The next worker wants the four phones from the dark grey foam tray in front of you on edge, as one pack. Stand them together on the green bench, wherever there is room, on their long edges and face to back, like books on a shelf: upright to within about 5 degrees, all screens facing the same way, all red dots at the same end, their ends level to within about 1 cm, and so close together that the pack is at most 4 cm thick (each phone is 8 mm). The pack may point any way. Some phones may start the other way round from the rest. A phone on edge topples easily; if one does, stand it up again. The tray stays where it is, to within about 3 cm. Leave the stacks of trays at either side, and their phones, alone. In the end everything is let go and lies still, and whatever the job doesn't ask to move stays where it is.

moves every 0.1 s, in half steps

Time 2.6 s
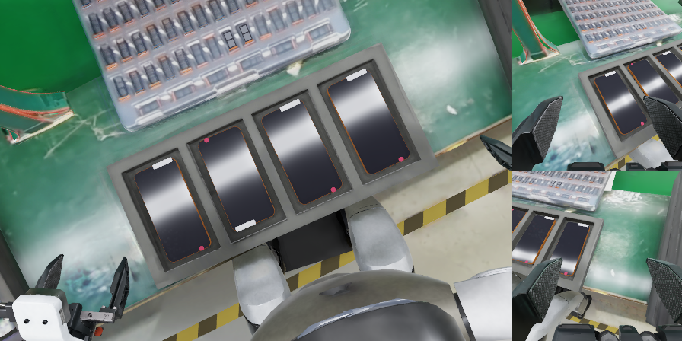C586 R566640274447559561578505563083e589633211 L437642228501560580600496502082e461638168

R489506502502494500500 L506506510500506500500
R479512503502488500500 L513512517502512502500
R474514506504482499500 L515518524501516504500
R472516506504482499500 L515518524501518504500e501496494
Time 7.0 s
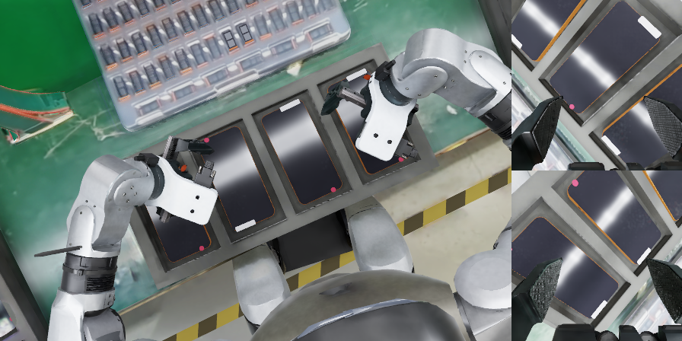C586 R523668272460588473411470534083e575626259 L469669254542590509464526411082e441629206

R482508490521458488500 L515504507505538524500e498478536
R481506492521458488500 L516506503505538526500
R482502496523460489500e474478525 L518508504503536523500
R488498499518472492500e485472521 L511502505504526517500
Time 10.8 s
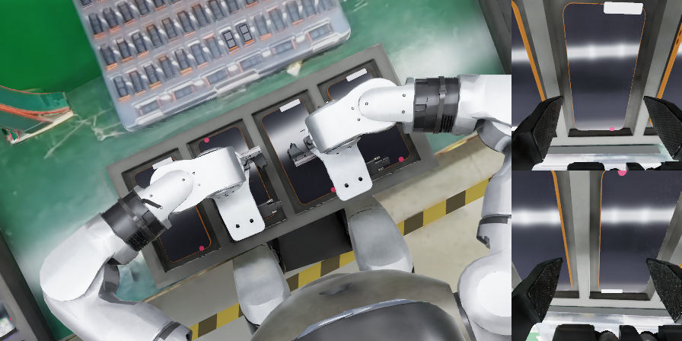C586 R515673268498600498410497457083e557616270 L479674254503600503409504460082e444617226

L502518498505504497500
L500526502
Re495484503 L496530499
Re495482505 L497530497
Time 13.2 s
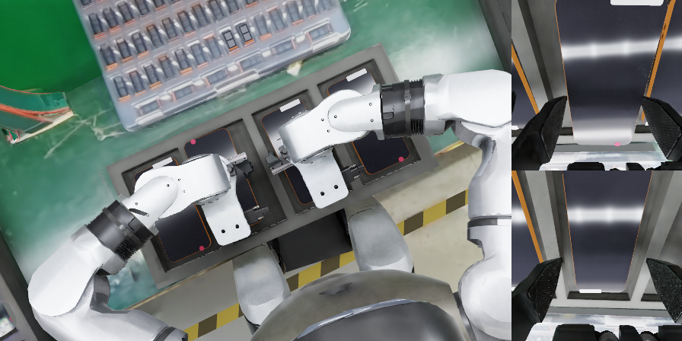C586 R507675265497600498410497456083e549615271 L474674252503600504407504463074e442615223

R500516500 L475488503500504498490
R500516502 L469488501502504498490
R502520502 L471488502502506498490
R502520502 L469490501
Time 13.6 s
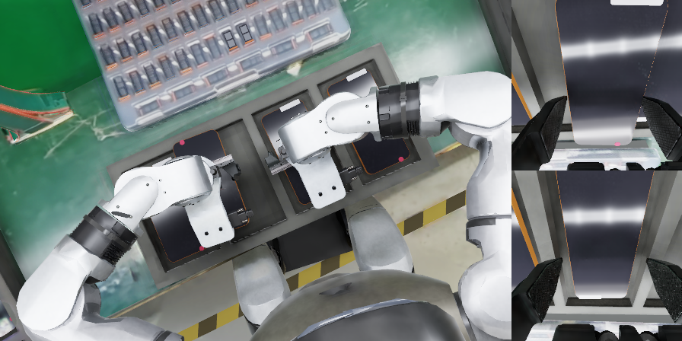C586 R507677265497600497410496458083e549616271 L470673252504600504406505465074e441613220

R502520502 L470492504502506500490
R501518504 L469494503
R502518502 L467494503502506500490
R503516503 L470496504
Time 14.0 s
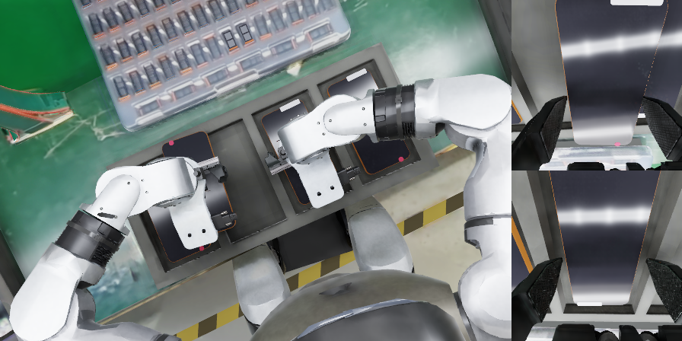C586 R507680265497600497409496458083e548618270 L465673251504600504405505468074e440612218

R504514501 L470496504503506503490
R502512502 L468496505503504503490
R502510500 L470494504
R502506500 L470494504502504500490
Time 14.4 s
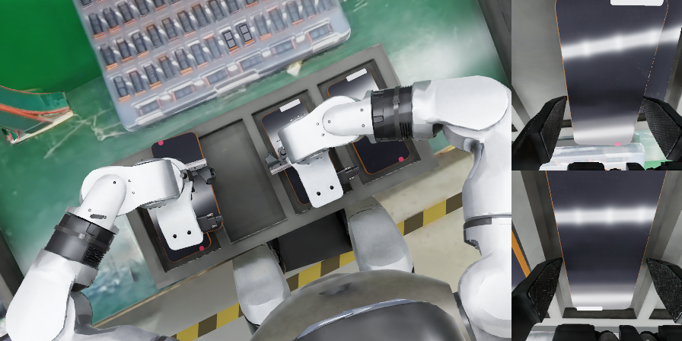C586 R507682265497600498409496458083e548618270 L460673251504600504404505471074e439611217

R502504500 L469494503502506500490
R502504500 L474494505
R502502500500498500460 L472494504503504503490
R502502500500498500460 L470494504
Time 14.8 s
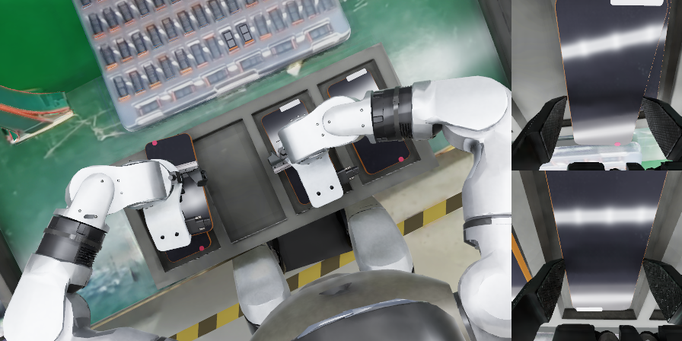C586 R507682265497600498409496458074e548618270 L457673250505600504403506475074e439611216

R504502501500498498460 L464496504503506503490
R502502500500498498460 L465496502502506502490
R502502500500500500460 L467496501502506502490
L469496501502506500490
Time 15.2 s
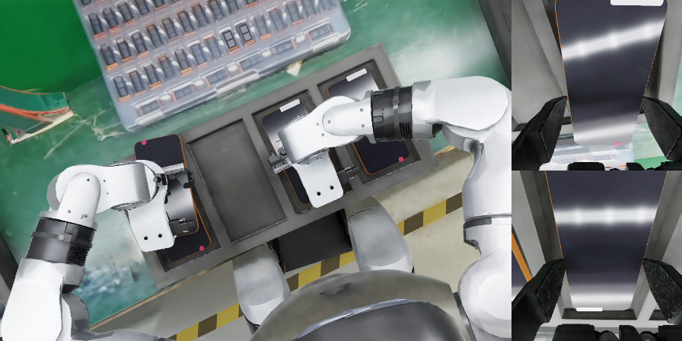C586 R507682265497600498409496458074e548618270 L452673250505600504402506479074e439610216

R502490498 L473494502
R502478500 L477496503
R502466498 L483496502502502502490
R492458498 L485496503
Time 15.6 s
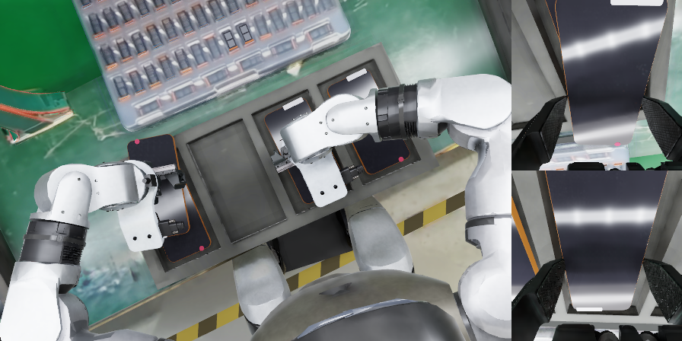C586 R508679266498600498410498457074e549617270 L449673250505600504402506481074e439610216

R492464498 L487496501
R486470497500484502490 L483496502502502502490
R478474497500468502490 L479496501502504502490
R474476498500456502490 L475498501502506502490
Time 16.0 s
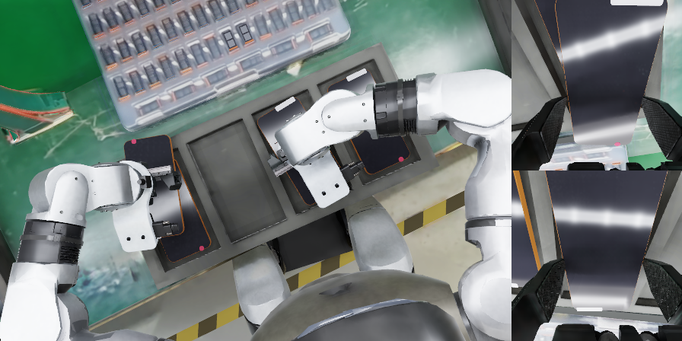C586 R506675265498600498416497446074e547614271 L447673250505600504401506484074e439610216

R476482499500456502490 L477498501502506502490
R477486501500456500490 L477498501502506502490
R479490501502456500490 L479498501502506502490
R479494503502456500490 L479498501502506502490
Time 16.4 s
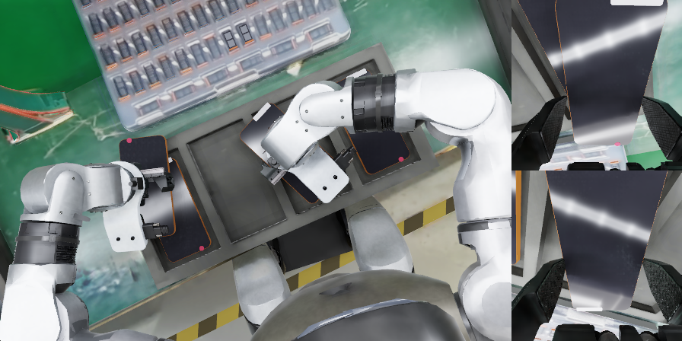C586 R502673265499600497434497425074e541612271 L444673250505600505401506489074e439610216

R481496504502456500490 L482498500502506502490
R478496505500456500490 L482498500
R480494506502456500490 L484498500500504502490
R478494505502456500490 L484496500500506502490
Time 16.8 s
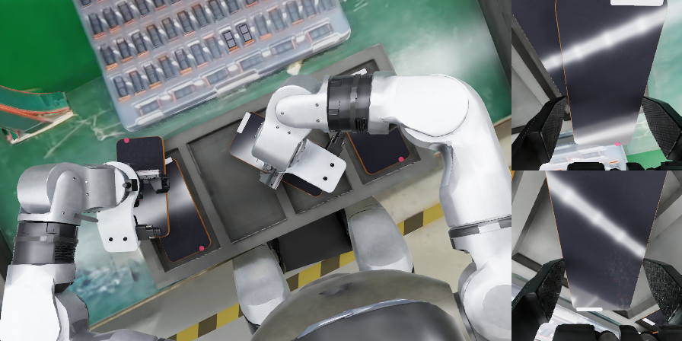C586 R499674264500600496457497410074e534612269 L442673250506600504400506493074e439610216

R476492505502456502490 L484496500502506502490e500484502
R476492507502456502490 L485494503503506503490e500482500
R477492509503458503490 L485498501502506502490
R483492511504472501490 L489502495
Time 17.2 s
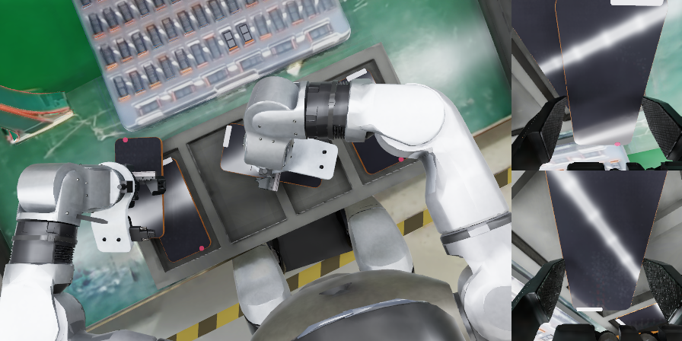C586 R495674264501600496483496402074e529612267 L441673250506600504400506497074e439608216

R485492511504474501490 L487498501
R484492509502472500490 L491496502501504504490
R482492506503472503490 L491496502
R484492509505474503490e483468494 L491496502502504502490
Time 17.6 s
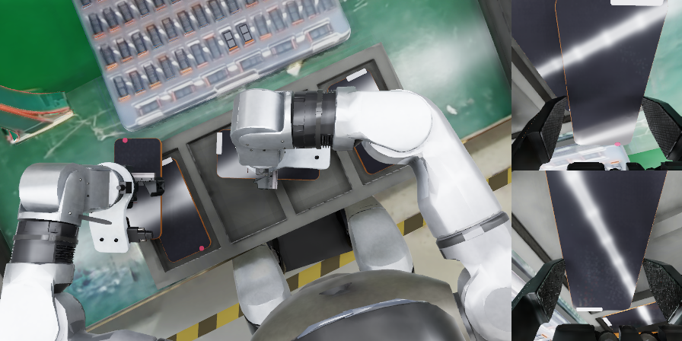C586 R493673265502600495498495400074e526611265 L441673250506600504400506499074e439608216

R484494507503476503490e485464495 L491496502
R487498505502474500490 L491498502502504502490
R491502504502478500490 L491498502
R488498506504480501490 L491498502
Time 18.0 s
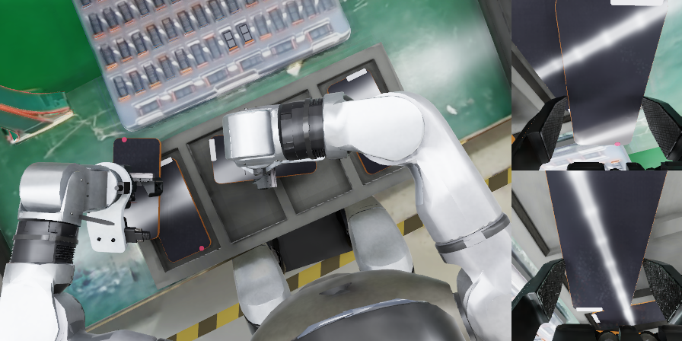C586 R491673265502600495512495401074e523607264 L440673250506600504400506501074e439608216

R488498506503480503490 L496498501502502502490e502486502
R487496505504480501490 Le502486502
R488496506504478501490e488476491 L500500498500504500490
R490496508504482501490 L505506495
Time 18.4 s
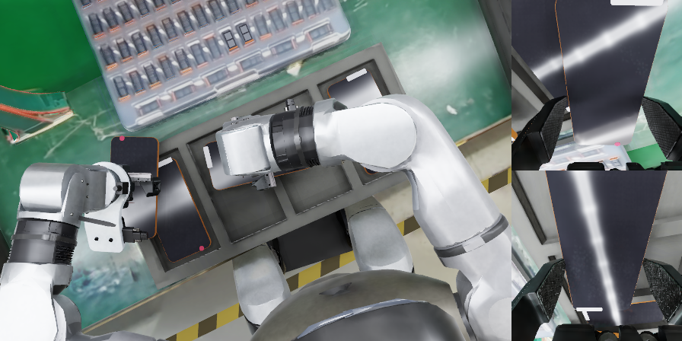C586 R489673264502600496524496403074e521605263 L440673250505600505400505503074e439606216

R490498508502482502490
R491500504500482502490 L496500501500504502490
R487496505503480503490
R486496507504478501490e485476486 L498498502500506502490
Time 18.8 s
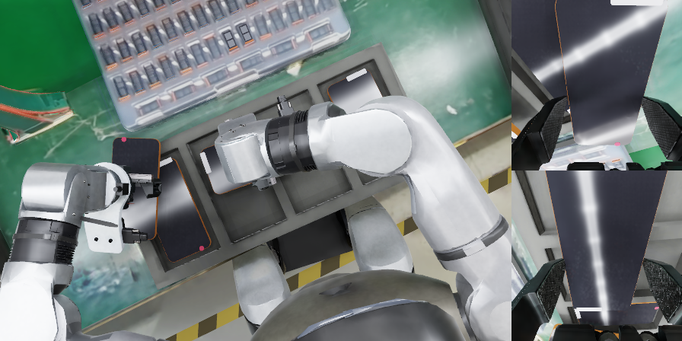C586 R488673264503600496535495406074e520603262 L439673250505600504400505504074e439606216

R488496506504482501490e485474484
R494498509502490500490
R498500508
R498496508
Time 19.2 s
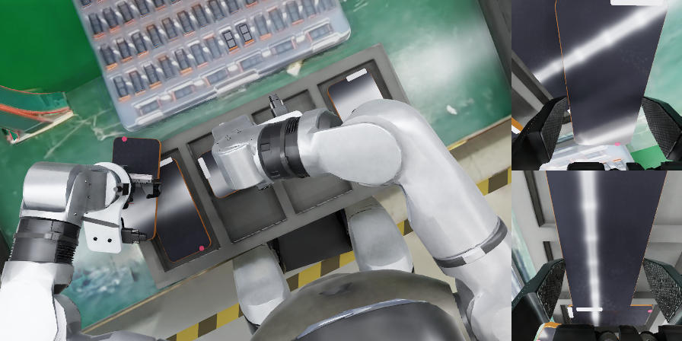C586 R487673264503600496542495409074e518600260 L439673250505600504400504506074e439606216

R496494509
R496494509
R498496510
R498498508
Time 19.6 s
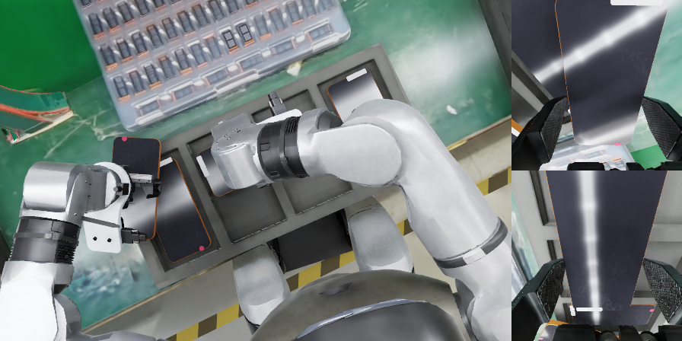C586 R487673265503600497542496409074e518600260 L439673250505600504400504506074e439606216

R499498504
hold
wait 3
R495504511
R491506521
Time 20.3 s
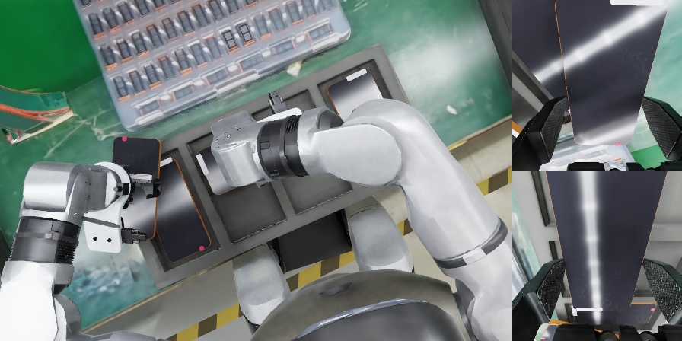C586 R486673266503600496541496409074e518600260 L439673250505600504400504506074e439606216

R488508528502502500490
R488510528
R489512530e483506484
R491512531e481504483
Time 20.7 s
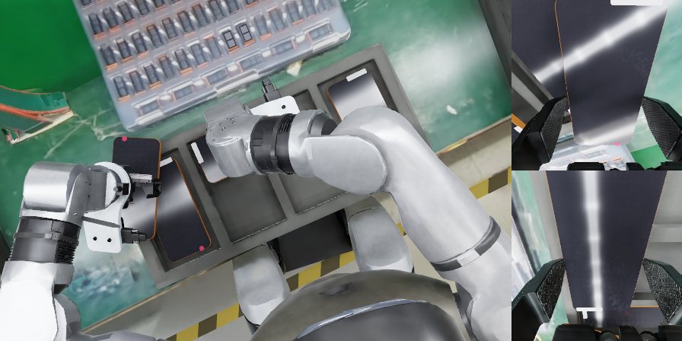C586 R484674270503600497541496409074e516602258 L439673250505600504400504506074e439606216

R495512521
R499516512
R501516506
R502518502
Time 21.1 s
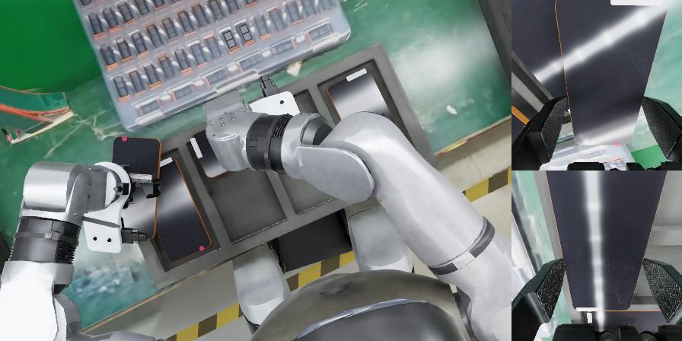C586 R483677272502600497540496408074e515603257 L439673250505600504400504506074e439606216

R502514502
R503512505
R503508505
R501506504e494498492
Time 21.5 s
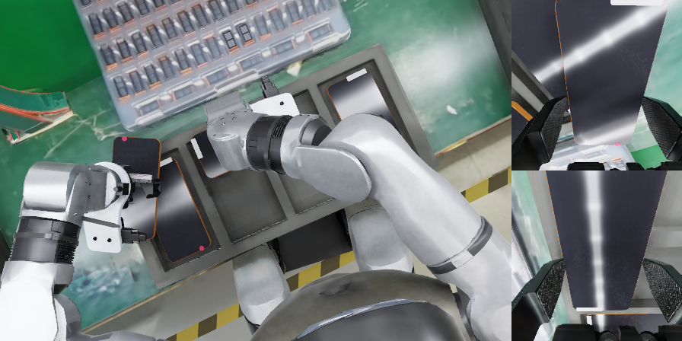C586 R483678271502600496540496408074e514604257 L439673250505600504400504506074e439606216

R503506503502500498514e494496492
R503504505502502500509
R502504502502502500507
R504504501
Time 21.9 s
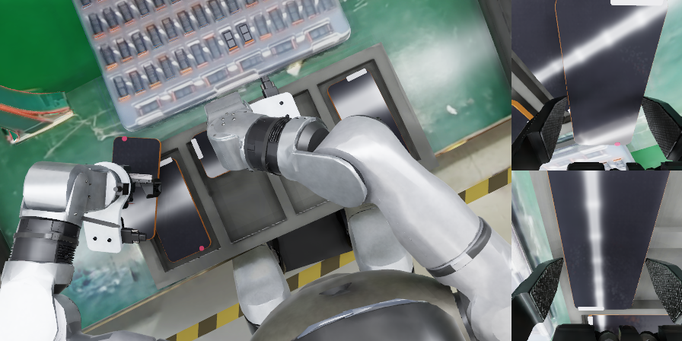C586 R483678272502600497540497408081e514604256 L439673250505600504400504506074e439606216

R504502501
R504502499
R502492498 L512496503500508500490
R500480500 L523492505500514500490
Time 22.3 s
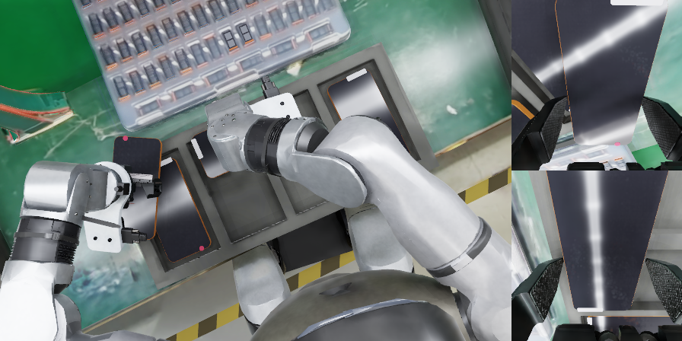C586 R483678272502600498540497408081e514603256 L440672250505600504400504508074e439606217

R500474500 L529490507502518500490
R511478498498510500500 L530490505502518500490
R523486497498520502500 L534490505500518498490
R531490499498526502500 L534492505500518498490
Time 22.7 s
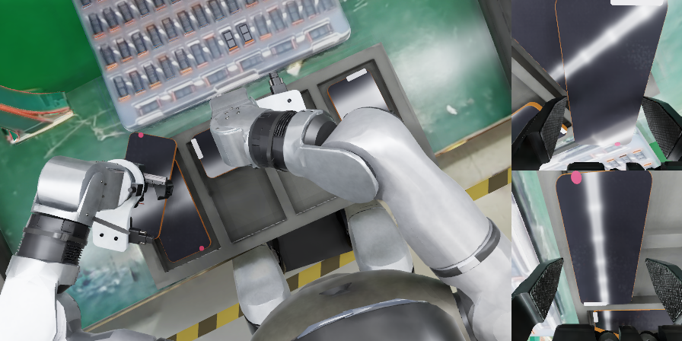C586 R486674273502600499533498405081e516599258 L445671251504600504402503520074e440605218

R522494495498518500500 L525494506500512498490
R518494494498518500500 L526496504500514498490e505486507
R521494497498524502500 L529496507500516498490e506486512
R528492496498528502500 L532500503500518498490
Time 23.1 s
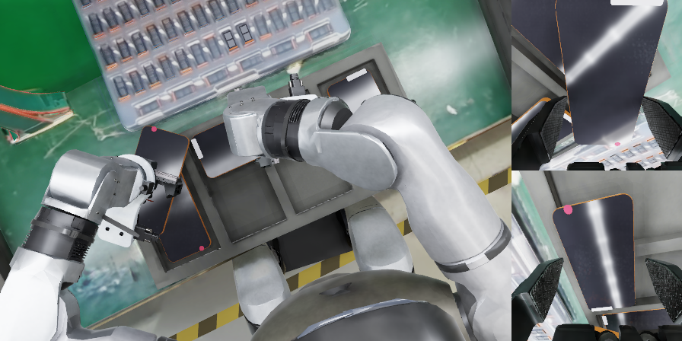C586 R491673274502600498519498402081e519597260 L449670252504600504404502529074e440603219

R520494494498520502500 L526504495497510497490
R520498492498518502500 L524500501498512498490
R521498497498522502500 L528500504500514498490
R528498496498528502500 L532500505500518498490
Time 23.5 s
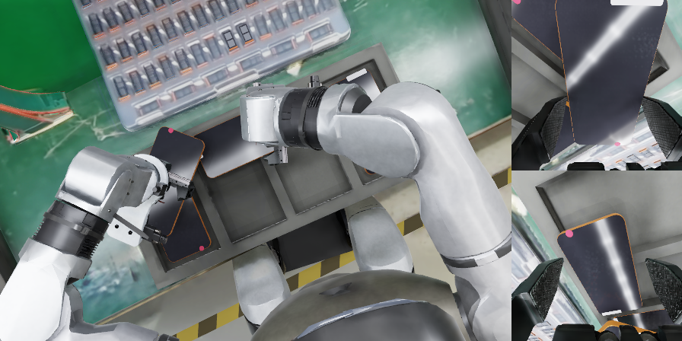C586 R496672275501600499505499400081e523596263 L453670252505600503407504537074e441603221

R518500492496518501500 L521498505500512498490
R519500490496518501500 L523498507500512498490
R522500493496522501500 L525498506502514500490
R530500494496528501500 L531498507502518500490
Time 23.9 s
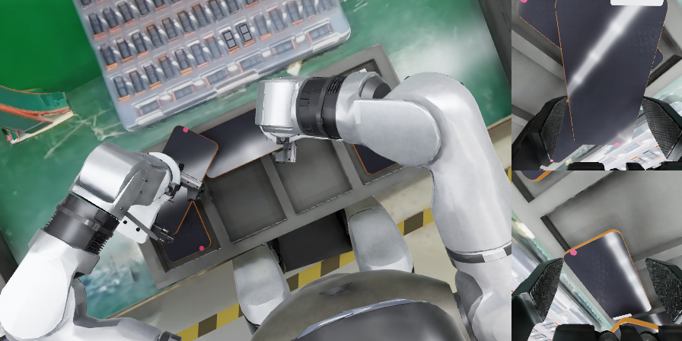C586 R501672275501600499491499400081e527595265 L457670253505600503411503545074e442603223

R519502490496520501500 L521498505502514500490
R517502489496518501500 L525498506500514498490
R520502492498522502500 L527496506500514498490
R528502496498528502500 L531496509500518498490
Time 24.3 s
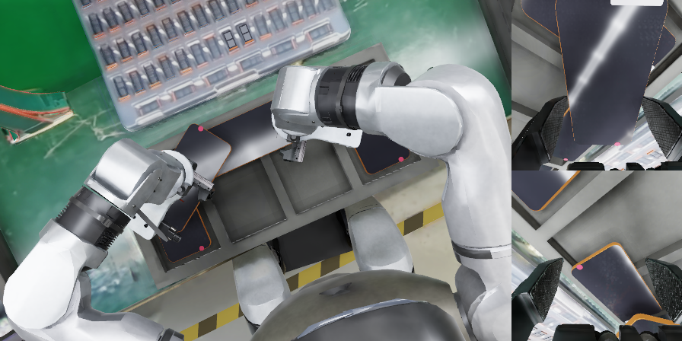C586 R505672276501600498478499403081e531594267 L461670254505600502415503553074e443603225

R518502492498520502500 L521498505500512500490
R518502492496520501500 L521498505502514500490e510488512
R522502495496522501500 L525498508502514500490e511488515
R530502496498528502500 L532500505500518498490
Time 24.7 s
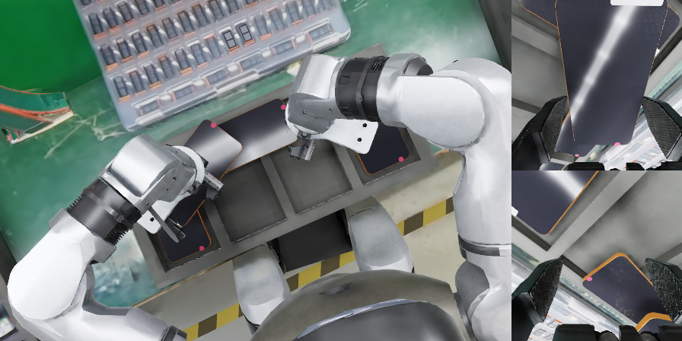C586 R510672276500600498464499407081e535594268 L465669256504600503421501561074e445602228

R518502492498518502500 L525504497497512497490
R518502492498518502500 L520500500498512498490
R522502495498522502500e533506509 L523498505500514500490
R530502494496528501500e541506509 L527498506502518500490
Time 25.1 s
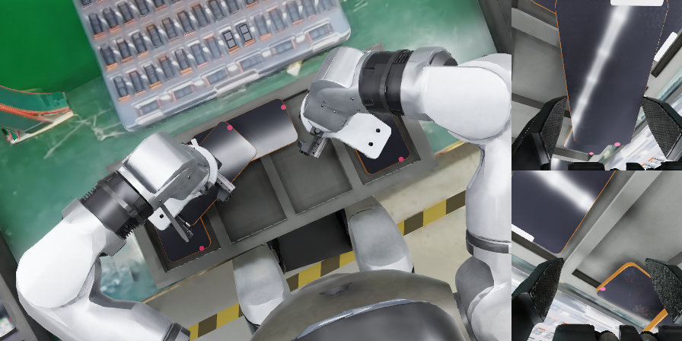C586 R515672277501600499451499413081e540593269 L469670256506600501426503568074e447602231

R514500491495518503500 L520498504502512500490
R508498492497518503500 L519498506502512500490
R516500493497522503500 L525498508502516500490
R524502495497528503500 L531498509502520500490
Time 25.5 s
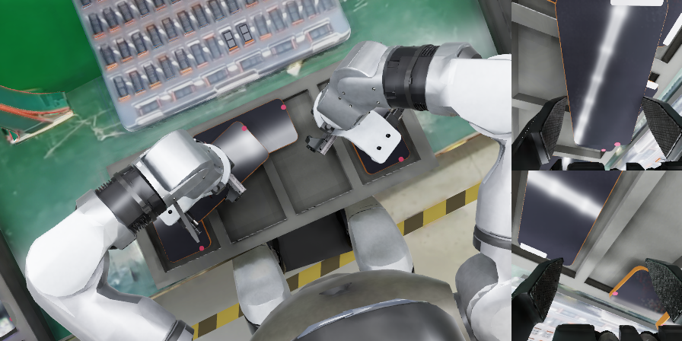C586 R519672277499600499440498420081e545594270 L473670256506600501433503574074e449602233

R516502491498518502500 L521498507502512500490
R514502491498518502500 L519496506502512500490
R518502494498520502500 L521496507500512500490
R521502497497524503500 L525496508502516500490
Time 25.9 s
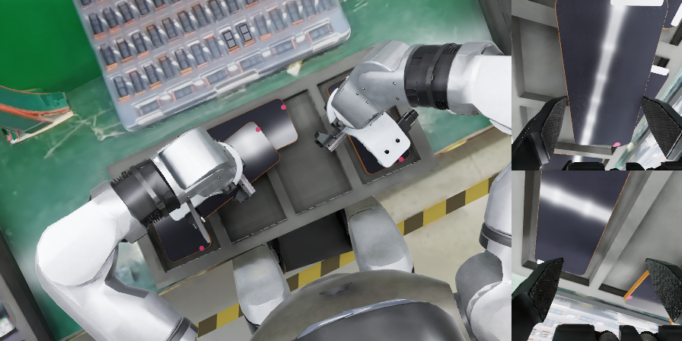C586 R523672277499600499430499429081e550593270 L477670257505600501440503580074e451602235

R518502494495520503500 L523498507502514498490
R516502493496518501500 L519498508502512498490
R514502493498516502500 L519498506500512498490e514490511
R514502493498516502500 L519496508502510500490e516488512
